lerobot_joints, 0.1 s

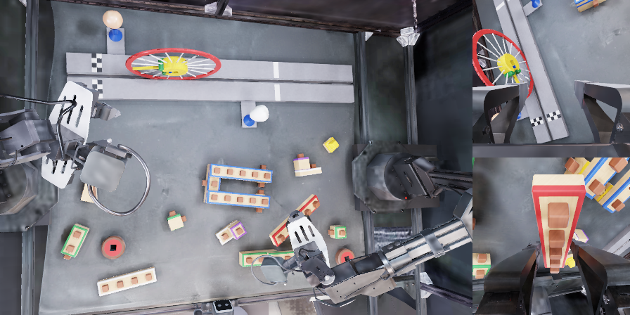R joints 31 11 16 -19 81 8, -102 -168 102, 42 -11 -90, 80 50 31, 31. L joints 20 -48 43 -1 58 46, 87 245 256, 19 -57 -80, -85 31 -42, 49. Camera -4 197 870, 7 -27 -96, -2 -96 27
{"right_j1.pos": 30.5, "right_j2.pos": 11.0, "right_j3.pos": 16.5, "right_j4.pos": -19.1, "right_j5.pos": 80.7, "right_j6.pos": 8.1, "right_grip.pos": 48, "left_j1.pos": 20.0, "left_j2.pos": -48.5, "left_j3.pos": 43.1, "left_j4.pos": -0.7, "left_j5.pos": 58.1, "left_j6.pos": 46.0, "left_grip.pos": 77}

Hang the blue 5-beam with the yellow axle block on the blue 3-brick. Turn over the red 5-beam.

{"right_j1.pos": 23.8, "right_j2.pos": 16.7, "right_j3.pos": 21.3, "right_j4.pos": -7.5, "right_j5.pos": 78.8, "right_j6.pos": -2.7, "right_grip.pos": 0, "left_j1.pos": 19.7, "left_j2.pos": -48.0, "left_j3.pos": 43.8, "left_j4.pos": 0.1, "left_j5.pos": 58.2, "left_j6.pos": 45.2, "left_grip.pos": 79}
